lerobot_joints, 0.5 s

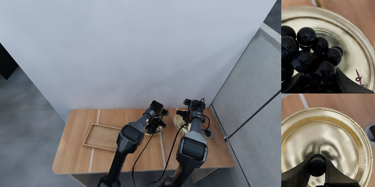R joints -24 100 -79 0 62 1, 354 -298 152, 21 -9 -97, -39 -92 0, 22. L joints -36 125 -100 1 68 -1, 372 -93 56, 3 -1 -100, -55 -84 -1, 33. Camera -123 29 952, 66 -3 -75, -2 -100 3
{"right_j1.pos": -23.5, "right_j2.pos": 99.7, "right_j3.pos": -79.3, "right_j4.pos": -0.3, "right_j5.pos": 62.0, "right_j6.pos": 1.4, "right_grip.pos": 24, "left_j1.pos": -35.8, "left_j2.pos": 125.1, "left_j3.pos": -99.8, "left_j4.pos": 0.9, "left_j5.pos": 67.8, "left_j6.pos": -1.2, "left_grip.pos": 37}

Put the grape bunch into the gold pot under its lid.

{"right_j1.pos": -23.5, "right_j2.pos": 99.7, "right_j3.pos": -79.3, "right_j4.pos": -0.3, "right_j5.pos": 62.0, "right_j6.pos": 1.4, "right_grip.pos": 0, "left_j1.pos": -35.9, "left_j2.pos": 128.6, "left_j3.pos": -100.9, "left_j4.pos": 1.1, "left_j5.pos": 68.2, "left_j6.pos": -1.2, "left_grip.pos": 0}
